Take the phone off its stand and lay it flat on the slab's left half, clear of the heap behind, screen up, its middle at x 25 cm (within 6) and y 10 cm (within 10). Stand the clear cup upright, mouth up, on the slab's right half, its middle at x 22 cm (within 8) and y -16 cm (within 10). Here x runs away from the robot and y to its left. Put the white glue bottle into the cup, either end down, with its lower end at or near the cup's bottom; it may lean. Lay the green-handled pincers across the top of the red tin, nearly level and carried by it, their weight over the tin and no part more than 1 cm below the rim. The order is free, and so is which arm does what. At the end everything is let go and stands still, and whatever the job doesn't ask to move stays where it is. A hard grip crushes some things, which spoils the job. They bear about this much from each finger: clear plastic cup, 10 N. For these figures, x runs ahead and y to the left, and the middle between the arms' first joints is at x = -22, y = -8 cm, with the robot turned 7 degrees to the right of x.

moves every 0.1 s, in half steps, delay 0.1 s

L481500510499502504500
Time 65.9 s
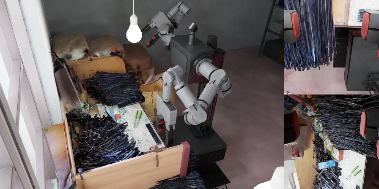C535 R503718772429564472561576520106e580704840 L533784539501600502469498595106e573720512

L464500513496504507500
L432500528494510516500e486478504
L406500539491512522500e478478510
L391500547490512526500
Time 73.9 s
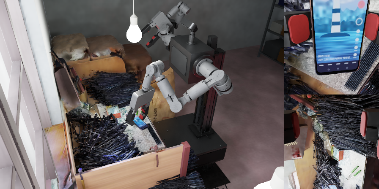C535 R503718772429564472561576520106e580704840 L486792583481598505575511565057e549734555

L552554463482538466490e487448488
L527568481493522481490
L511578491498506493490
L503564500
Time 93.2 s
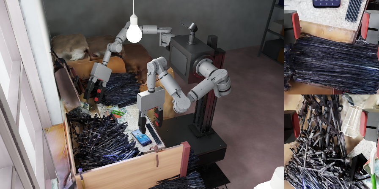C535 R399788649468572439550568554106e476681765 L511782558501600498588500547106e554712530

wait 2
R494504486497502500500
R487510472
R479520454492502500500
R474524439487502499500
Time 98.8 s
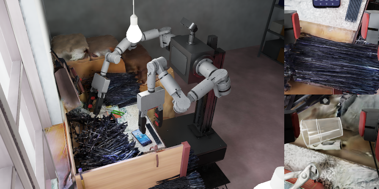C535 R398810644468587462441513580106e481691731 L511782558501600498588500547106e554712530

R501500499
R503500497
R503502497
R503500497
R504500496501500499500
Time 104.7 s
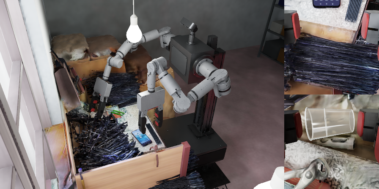C535 R403818642469588463441513580100e481696729 L511782558501600498588500547106e554712530

Re495508509
R497502500
R500504500
R500504500
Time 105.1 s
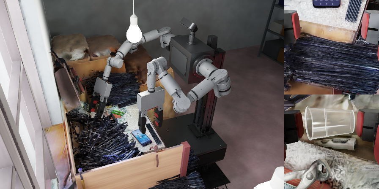C535 R403818641469587463442513580096e481697730 L511782558501600498588500547106e554712530

R500504500
hold
hold
hold
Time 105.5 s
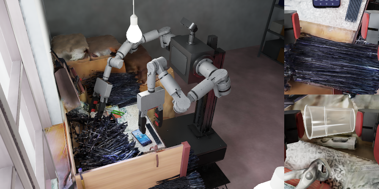C535 R403819642469587463442513580098e481697730 L511782558501600498588500547106e554712530

hold
hold
hold
hold
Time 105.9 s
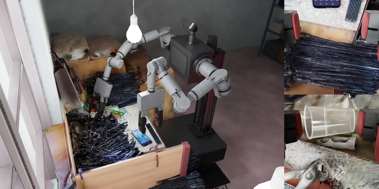C535 R403819642469587463442513580099e481697730 L511782558501600498588500547106e554712530

hold
hold
hold
hold
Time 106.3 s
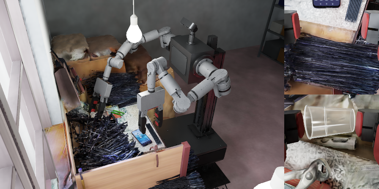C535 R403819641469587463442513580096e481697730 L511782558501600498588500547106e554712530

hold
hold
hold
hold
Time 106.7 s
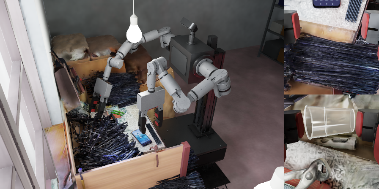C535 R403819641469587463442513580098e481697730 L511782558501600498588500547106e554712530

hold
hold
hold
hold
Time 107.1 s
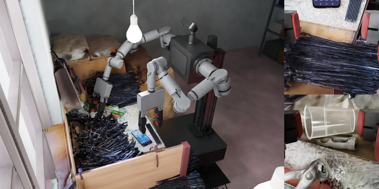C535 R403819641469587463442513580097e481697730 L511782558501600498588500547106e554712530

hold
hold
hold
hold
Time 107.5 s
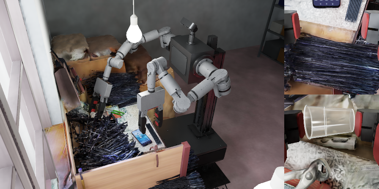C535 R403819642469587463442513580097e481697730 L511782558501600498588500547106e554712530

hold
hold
hold
hold
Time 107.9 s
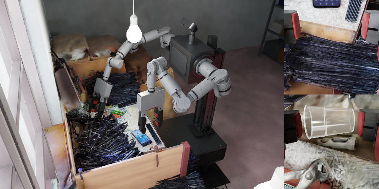C535 R403819642469587463442513580100e481697730 L511782558501600498588500547106e554712530

hold
hold
hold
hold
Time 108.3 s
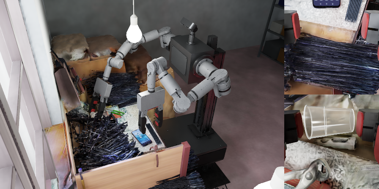C535 R403819642469587463442513580096e481697730 L511782558501600498588500547106e554712530

hold
hold
hold
R500500500499500499505
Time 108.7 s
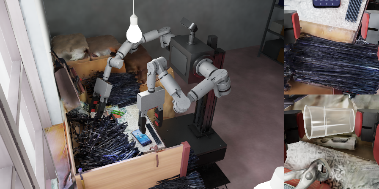C535 R403819642469587463442513580097e480697730 L511782558501600498588500547106e554712530

hold
hold
hold
hold
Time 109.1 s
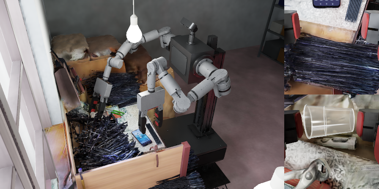C535 R403819642469587462442514580096e480697731 L511782558501600498588500547106e554712530

hold
hold
hold
hold
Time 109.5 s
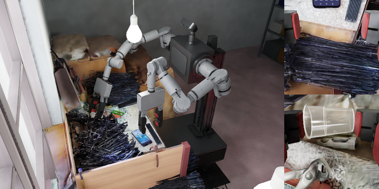C535 R403819641469587462442514580095e480697731 L511782558501600498588500547106e554712530

hold
hold
R499500499500500500506
hold
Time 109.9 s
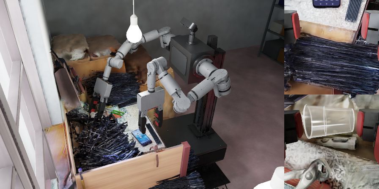C535 R403819642469587462442514580099e480697731 L511782558501600498588500547106e554712530

hold
R500500500500500500505
hold
hold
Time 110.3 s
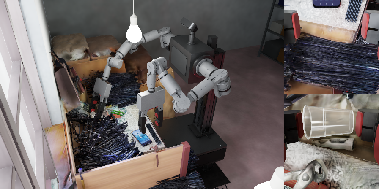C535 R402819642469587462442514580095e480697731 L511782558501600498588500547106e554712530

R500500500500500500505
hold
hold
R500500500500500500505
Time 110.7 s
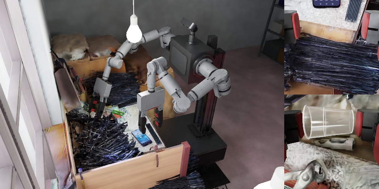C535 R402819642469587462442514580097e480697731 L511782558501600498588500547106e554712530

hold
hold
hold
hold
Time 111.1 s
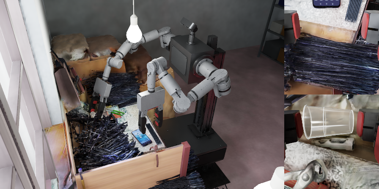C535 R402819642469587462442514580096e480697731 L511782558501600498588500547106e554712530

hold
hold
hold
hold
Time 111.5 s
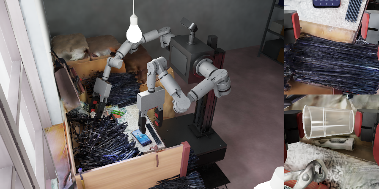C535 R402819642469587462442514580095e480697731 L511782558501600498588500547106e554712530

hold
hold
hold
hold
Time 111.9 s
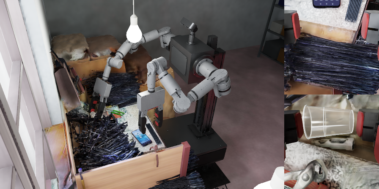C535 R402819642469587462442514580099e480697731 L511782558501600498588500547106e554712530

hold
hold
hold
hold
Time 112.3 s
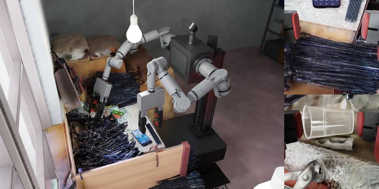C535 R402819642469587462442514580096e480697731 L511782558501600498588500547106e554712530

hold
hold
hold
hold
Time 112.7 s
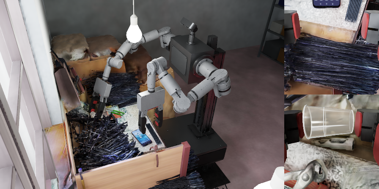C535 R402819642469587462442514580095e480697731 L511782558501600498588500547106e554712530

hold
hold
hold
hold
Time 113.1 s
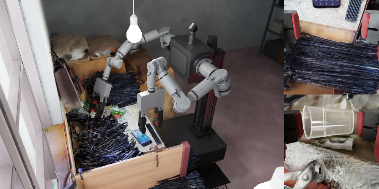C535 R402819642469587462442514580099e480697731 L511782558501600498588500547106e554712530

hold
R500500500500500500506
hold
hold
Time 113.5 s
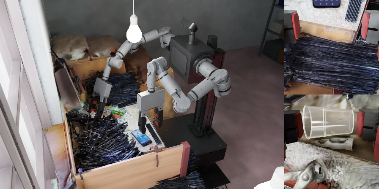C535 R402819642469587462442514580095e480697731 L511782558501600498588500547106e554712530

hold
hold
hold
R500500500500500500505
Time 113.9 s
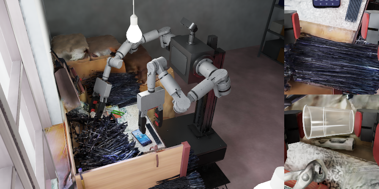C535 R402819642469587462442514580096e480697731 L511782558501600498588500547106e554712530

hold
hold
R500500500500500500507
hold
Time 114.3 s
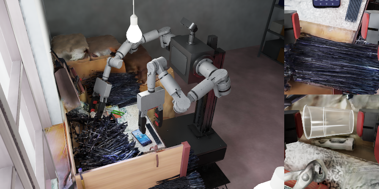C535 R402819642469587462442514580097e480697731 L511782558501600498588500547106e554712530

hold
R500500500500500500506
hold
hold
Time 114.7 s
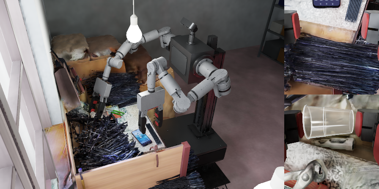C535 R402819642469587462442514580095e480697731 L511782558501600498588500547106e554712530

hold
hold
hold
hold
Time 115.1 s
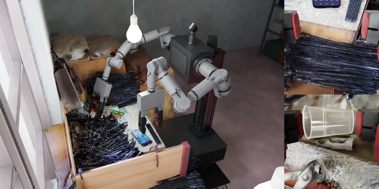C535 R402819642469587462442514580097e480697731 L511782558501600498588500547106e554712530

hold
hold
R500500500500500500489
R500500500500500500483
